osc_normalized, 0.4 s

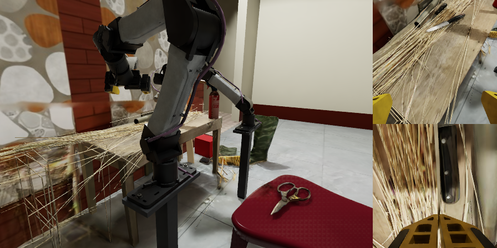R 502 -279 70, 8 1 -100, 99 -8 8, 1. L 275 191 222, 45 -66 -60, -82 -57 1, 94. Camera -296 668 288, 55 -80 -25, -82 -57 0

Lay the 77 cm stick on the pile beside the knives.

[-0.001, -0.005, -0.049, 0.004, 0.007, 0.008, 0.58, 0.000, 0.000, 0.000, 0.000, 0.000, 0.000, -1.00]
